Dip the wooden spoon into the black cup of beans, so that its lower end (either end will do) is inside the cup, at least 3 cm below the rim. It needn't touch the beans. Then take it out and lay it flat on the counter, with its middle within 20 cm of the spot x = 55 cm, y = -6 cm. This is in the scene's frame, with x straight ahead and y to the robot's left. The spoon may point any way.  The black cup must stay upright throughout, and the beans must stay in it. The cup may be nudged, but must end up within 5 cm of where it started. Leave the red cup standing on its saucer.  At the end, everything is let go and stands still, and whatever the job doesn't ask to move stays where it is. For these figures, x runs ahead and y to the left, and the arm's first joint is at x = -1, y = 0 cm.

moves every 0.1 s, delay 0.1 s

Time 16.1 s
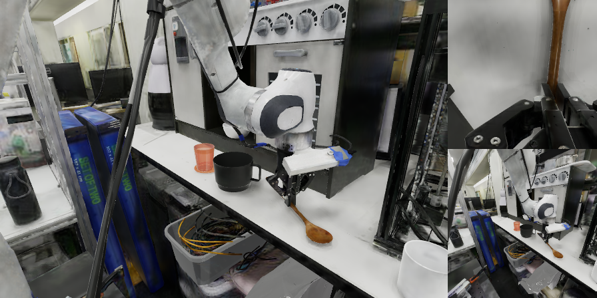C520 R543597398503600509402505479010e468460335

R502501503
R502501503502499500530
R502501503502499500530
R502491503502499500529
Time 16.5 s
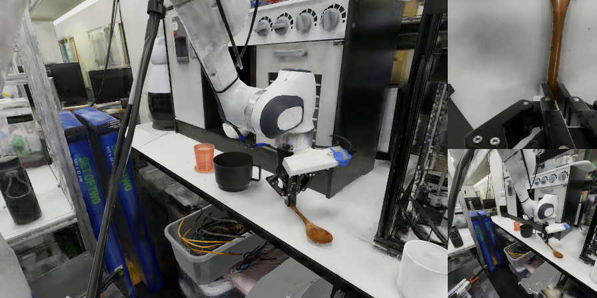C520 R543597398504600509403505478017e468460335

R501482502502499500519
R499461499502500500509
R494442496
R488426491500500502540
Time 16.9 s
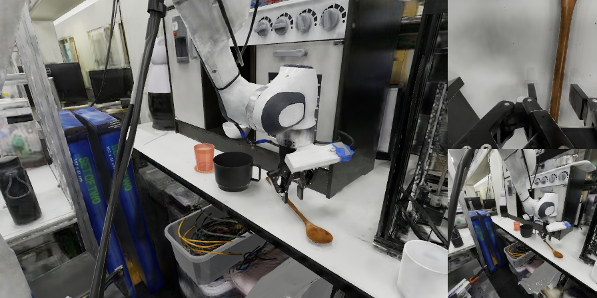C520 R544593400505599511403507478041e467459333

R482418487499499502540
R481429485499500502540
R481444484499500501537
R483468484498500501528
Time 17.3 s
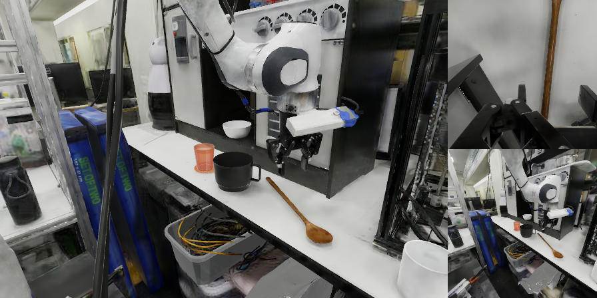C520 R543572400504599513403507478065e460452327

R485486485497500501518
R488496486497501502509
R490500488497501501500
R491499489
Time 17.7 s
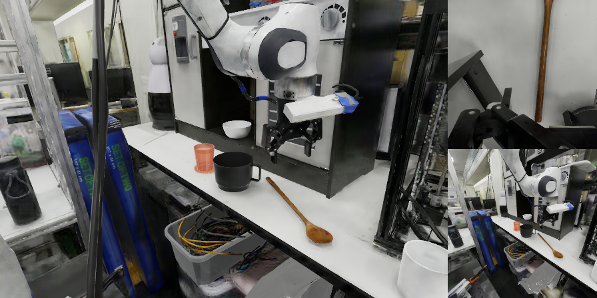C520 R541566399504599513403507477088e456449323

R492498490
R493497491
R495496493
R497496496
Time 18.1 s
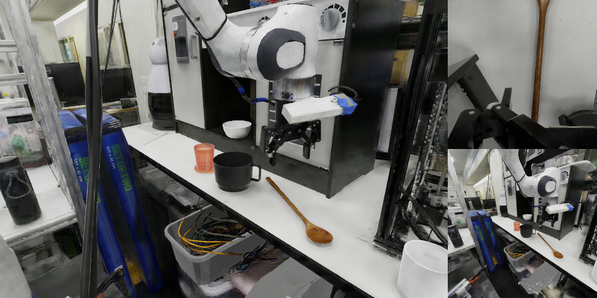C520 R540567397503599511403506477088e455448323

R498498498
hold
hold
R501502501
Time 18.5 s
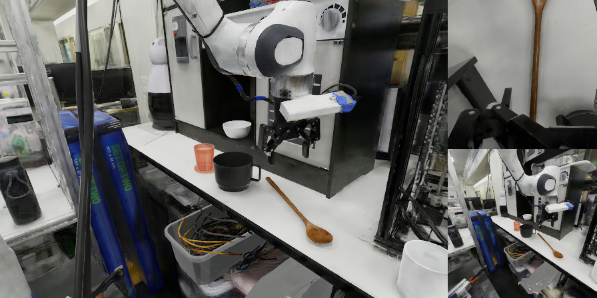C520 R539566396504599511403506478088e454448322

R502501501
R502501502
R502501502
R502501502
R502501502
R502501502
R502501502
R502501502
R502501502
R502501501
R502501501
R502501501
R502500501
R502500501
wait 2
